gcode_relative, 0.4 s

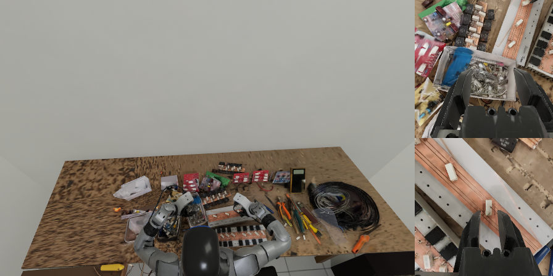R 293 -200 51, 30 37 -88, 78 -62 0, 22. L 286 65 155, 34 -65 -67, -88 -48 2, 54. Camera -129 -13 1134, 68 -2 -74, -5 -100 -2

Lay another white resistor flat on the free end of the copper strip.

T1 G91 G1 X-9.3 Y-43.3 Z8.0 A-3.7 B2.9 C-13.7 S23.3
T2 G91 G1 X0.0 Y0.0 Z0.0 A0.0 B0.0 C0.0 S55.1
